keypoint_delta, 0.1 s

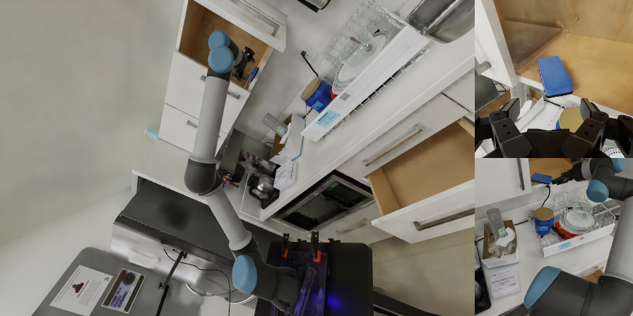R 98 11 1028, -3 49 87, 100 3 1, 76. Camera 551, -31 16 94, 45 89 0

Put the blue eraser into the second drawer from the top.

R503481517501506496492499502
